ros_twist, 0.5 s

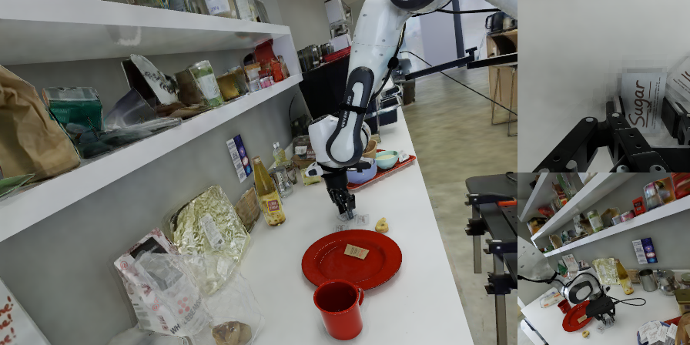R 554 -165 12, -3 -1 -100, -67 74 1, 38. Camera 332 716 525, 47 -83 -29, -87 -38 -31

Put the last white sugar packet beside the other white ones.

twist: {linear: {x: 0.001, y: 0.000, z: 0.000}, angular: {x: 0.00, y: 0.00, z: 0.00}}
gripper: {position: 0.024}
